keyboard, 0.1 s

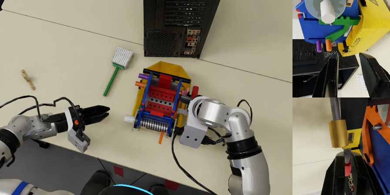R 121 776 237, -9 94 34, -95 -18 26, 7. L -110 795 230, 91 26 31, -21 96 -18, 27. Camera 942, 0 95 32, 100 0 0

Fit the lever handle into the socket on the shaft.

R> d1 x7 L> x1
